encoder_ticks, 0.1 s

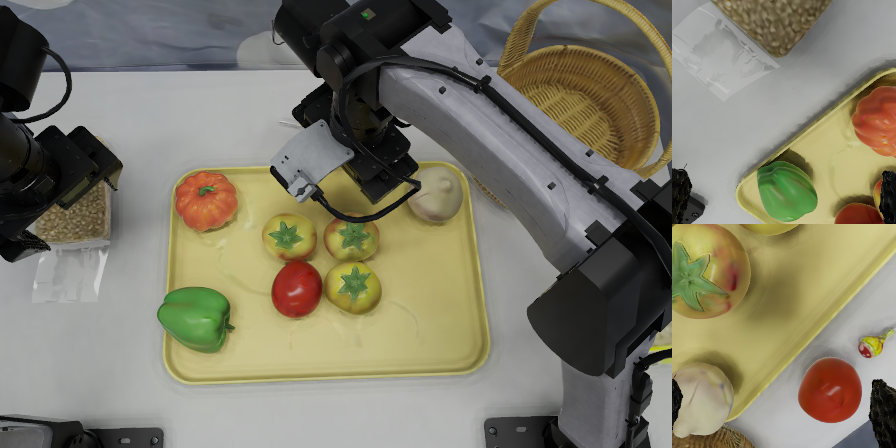R joints 38 120 116 -81 0 -91, 331 -38 145, 5 4 -100, 78 63 7, 93. L joints -7 89 82 -83 0 -54, 263 268 172, 0 -1 -100, 72 -69 0, 93. Camera 55 -7 721, 32 -2 -95, -3 -100 1
2480,3418,3363,1129,2049,1010,93,1965,3055,2977,1106,2052,1434,93

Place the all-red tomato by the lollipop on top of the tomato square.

2429,3492,3498,1063,2055,1021,94,1965,3055,2977,1106,2052,1434,94
